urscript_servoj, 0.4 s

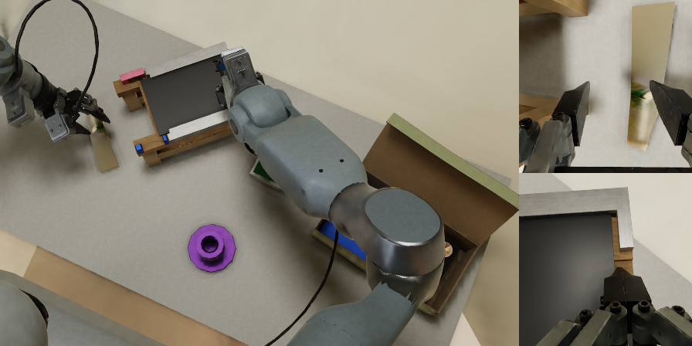R joints 1 75 -79 65 86 -21 14, 576 78 139, 41 39 -82, 70 -72 1, 0. L joints 10 -29 73 -74 23 -28 18, 388 298 83, 10 -44 -89, -67 63 -39, 51. Camera 140 -180 1380, 22 10 -97, 41 -91 0
servoj([0.0231, 1.3157, -1.3711, 1.1377, 1.5035, -0.3646, 0.2357]) # right
rq_move(255) # right
servoj([0.1832, -0.5129, 1.2693, -1.2918, 0.3945, -0.4913, 0.3110]) # left
rq_move(127) # left

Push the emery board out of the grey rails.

servoj([-0.0057, 1.3447, -1.3600, 1.2056, 1.5281, -0.3666, 0.3391]) # right
servoj([0.4295, -0.4278, 1.2639, -1.2653, 0.6369, -0.3658, -0.4788]) # left
rq_move(147) # left
